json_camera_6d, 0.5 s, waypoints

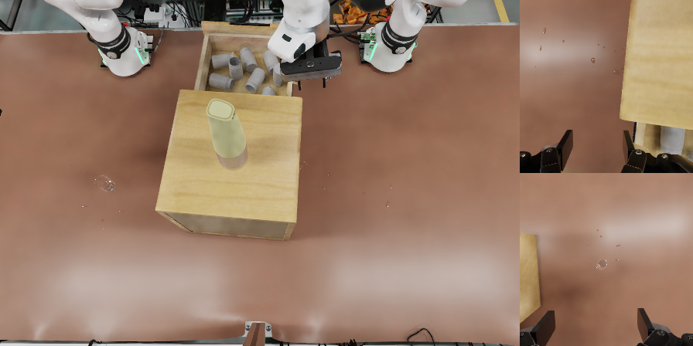R -573 -120 634, 5 38 92, -99 -6 8, 89. L 133 -228 797, 19 37 91, -98 5 19, 58. Camera 1046, -2 -34 -94
{"right": {"position": [-0.573, -0.120, 0.634], "rotation": [-0.088, 0.923, -0.375, -0.995, -0.061, 0.083], "gripper": 0.089}, "left": {"position": [0.133, -0.228, 0.797], "rotation": [-0.030, 0.926, -0.376, -0.980, 0.046, 0.192], "gripper": 0.058}}

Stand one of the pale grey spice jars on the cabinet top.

{"right": {"position": [-0.573, -0.120, 0.634], "rotation": [-0.088, 0.923, -0.375, -0.995, -0.061, 0.083], "gripper": 0.089}, "left": {"position": [0.000, -0.274, 0.868], "rotation": [-0.066, 0.869, -0.491, -0.976, 0.046, 0.213], "gripper": 0.053}}
